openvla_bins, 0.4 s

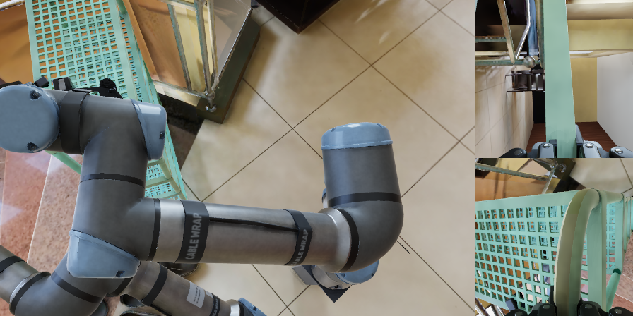R -308 -85 670, -23 -14 96, 19 97 18, 17. L -444 -168 781, 74 -64 21, 0 -31 -95, 18. Camera 1580, 0 -34 -94

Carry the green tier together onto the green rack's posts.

128 129 131 128 128 128 0 128 129 130 128 128 128 0
